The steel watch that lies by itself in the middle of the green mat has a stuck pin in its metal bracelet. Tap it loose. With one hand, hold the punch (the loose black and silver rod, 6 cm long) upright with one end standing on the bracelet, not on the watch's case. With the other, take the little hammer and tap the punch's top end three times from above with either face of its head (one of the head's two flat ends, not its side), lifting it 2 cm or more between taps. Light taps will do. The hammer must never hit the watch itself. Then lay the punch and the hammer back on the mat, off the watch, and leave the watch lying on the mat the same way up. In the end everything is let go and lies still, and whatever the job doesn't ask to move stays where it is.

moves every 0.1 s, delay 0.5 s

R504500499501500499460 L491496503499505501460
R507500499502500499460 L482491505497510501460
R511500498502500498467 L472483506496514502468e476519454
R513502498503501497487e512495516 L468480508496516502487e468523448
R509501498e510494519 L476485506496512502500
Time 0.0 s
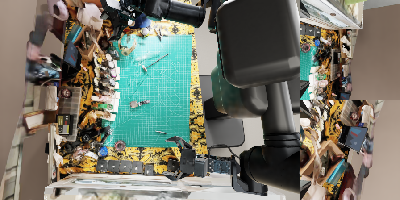C581 R445713363423559474468500595107e569678360 L507684229405530511510496599107e637637216

R512502498503499498500 L476484506497512500500
R514502497503499498500 L473484510497515497500
R515502497503500497500 L469478509496516498500
R516502498503500497500e511495511 L471479509497516497500
R515501497503500498500e511494513 L474481508497514496500
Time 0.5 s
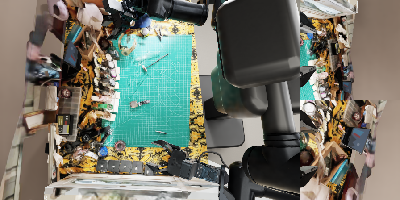C581 R449713362425561477469498595066e572677363 L496679232410531530531501595066e626645201

R516503497503500497500 L476483507497513494500
R516503495503499497500 L479485508498512493500e439504471
R515502496503499497500 L480485507498510493500e441499475
R515503497503500497500 L485489506498509492500
R515502496503500497500 L486489506499508492500
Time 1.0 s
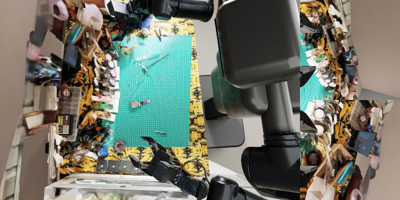C581 R456713361427566480469494595066e577675367 L485673239426542552556498583065e604654186

R515503495502499497500e508494509 L489492507499507491500
R515503496502499497500e508494510 L490492507499506490500
R516504498503499497500 L491493507499506489500
R515504496502499497500 L491493508499506490500e455481492
R515504496502499497500 L494495509499505489500e458478492
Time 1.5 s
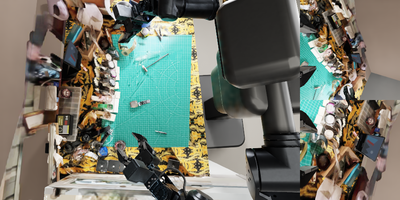C581 R464714359431570483469492595066e581673369 L479669243446555564570487570065e576655175

R514504496502500497500 L496499504497504487500
R514505495502499497500 L498499507498505486500
R514505495502499497500e505496506 L498498509498504486500e462478501
R514505496502499497500 L500500508498503485500e467470496
R514505495502498497500 L501504504496503484500
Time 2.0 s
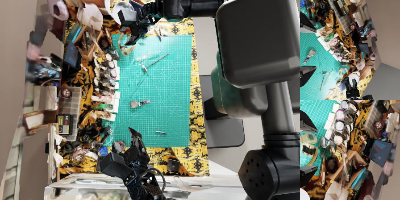C581 R471716357435574485467490594066e585671371 L477668248467566567572472563065e553651174

R514506495501499496500 L503505505496502485500
R514507496501499496500 L504505506496502485500
R512506495501498497500 L506508505495501485500e478470500
R513507495501498497500 L506509504495501485500e479469501
R513507496501499497500 L508511501494501485500
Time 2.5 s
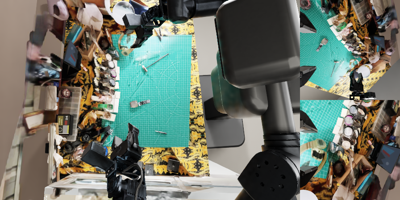C581 R477718355439578486465489593066e588670373 L479669251492575566566454559065e536641174

R513508496501499497500 L509511503494500485500
R512508495500498496500 L511513504493500484500
R512509495500498496500 L512515503493500484500e480479511
R512509495500498497500 L513518503492500484500e481480512
R513510494500498496500 L514518502490500485500
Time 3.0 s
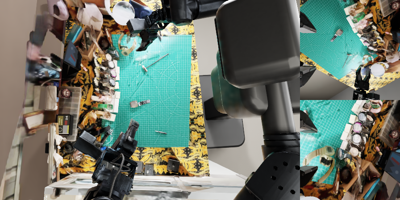C581 R484721352444582486462490592066e590669373 L483673254515578561553442562065e524629176

R512511495500499496500 L517523501489499485500
R511511495500499496500 L519525500489498485500
R512511496499499496500 L520529499488498486500
R511510496499499496500 L520531499487499487500
R508507497 L514521498491500491500e488491515
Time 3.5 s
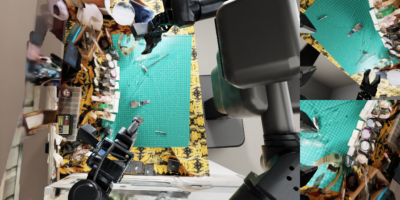C581 R489725350450585484459492591066e591668374 L491680257538577551534436569065e515621182

R507506497500499498500 L513522497491499494500e490490512
R508508497500499497500 L514527495489499495500
R508508497 L518527496489500494500
R508507498500499498500 L517528496489499496500
R509507498499499497500 L516532494489500498500
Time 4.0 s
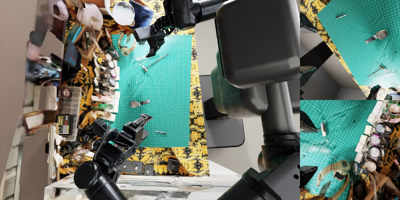C581 R494730348455587483457496590066e592667374 L501693258556573539517444581065e509620190

R509508498500499497500 L518532495489500498500e493502513
R508508498500499497500 L517532495489500500500e494501511
R509508498 L515532492488501503500
R509507498500499497500 L514531492489501503500
R510507498500499497500 L515531493491502504500
